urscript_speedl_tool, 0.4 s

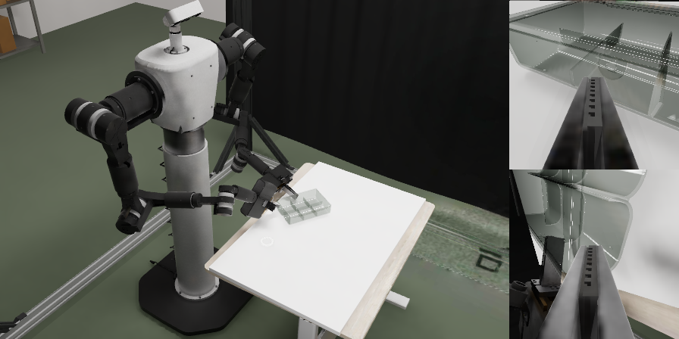R 82 1251 1587, 64 61 47, -49 79 -36, 0. L 162 1273 1675, 73 34 -59, -63 0 -78, 0. Camera 1300, 0 56 83, 100 0 0

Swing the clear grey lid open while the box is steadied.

speedl(in_tool([0.002, -0.003, 0.005, -0.01, 0.00, -0.01]), a=5) # right
rq_move(255) # right
speedl(in_tool([0.030, 0.005, -0.006, 0.00, 0.00, 0.00]), a=5) # left
rq_move(255) # left
